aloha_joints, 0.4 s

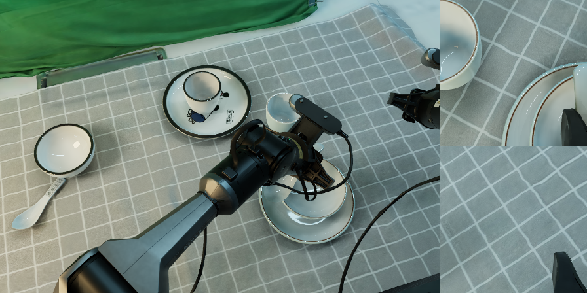R joints -23 82 -46 -1 17 8, 334 -428 134, 57 -22 -79, -49 -86 -11, 26. L joints -58 130 -115 -2 42 3, 303 -213 98, 26 -52 -81, -87 -49 4, 14. Camera 11 26 766, 47 -13 -88, -26 -97 0
[-1.020, 2.278, -2.005, -0.042, 0.740, 0.060, 0.14, -0.397, 1.430, -0.800, -0.013, 0.288, 0.136, 0.27]

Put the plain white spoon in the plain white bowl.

[-1.093, 2.379, -2.078, -0.017, 0.615, 0.059, 0.00, -0.397, 1.430, -0.800, -0.013, 0.288, 0.136, 0.27]
